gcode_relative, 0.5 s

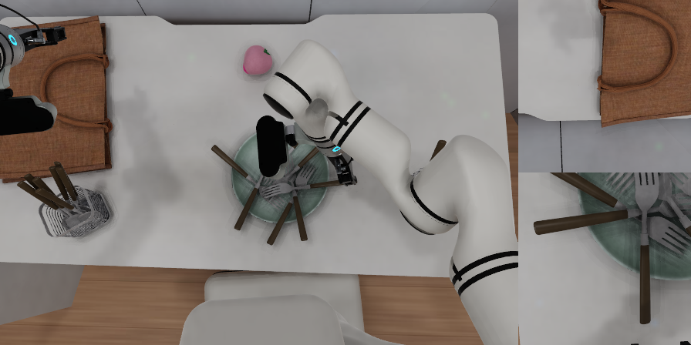R 307 -134 124, -13 -35 -93, 98 8 -17, 38. L 506 389 303, 58 20 -79, -11 98 17, 61. Camera 158 -9 889, 18 6 -98, -1 -100 -6

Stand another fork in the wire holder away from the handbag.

T1 G91 G1 X-7.9 Y1.1 Z-55.7 A0.0 B0.0 C0.0 S39.3
T2 G91 G1 X0.0 Y0.0 Z0.0 A0.0 B0.0 C0.0 S62.0
